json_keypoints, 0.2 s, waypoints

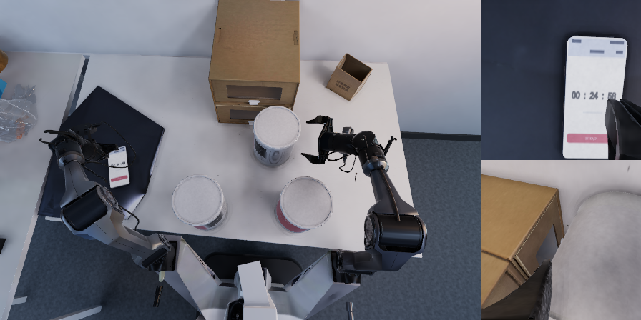R 382 -176 140, 41 54 -73, -90 11 -42, 100. L 309 527 103, 22 7 -97, 30 -95 0, 0. Camera -1 4 958, 34 5 -94, 5 -100 -3
{"right": {"points": [332.2, -241.1, 228.0, 435.6, -183.1, 165.3, 327.9, -169.4, 114.7]}, "left": {"points": [282.6, 518.8, 219.8, 311.6, 517.2, 103.0, 305.6, 536.3, 102.9]}}

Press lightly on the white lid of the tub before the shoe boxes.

{"right": {"points": [326.2, -232.5, 289.3, 423.5, -167.4, 223.9, 314.2, -163.0, 175.2]}, "left": {"points": [282.3, 518.7, 219.8, 311.4, 517.0, 103.0, 305.4, 536.1, 102.9]}}
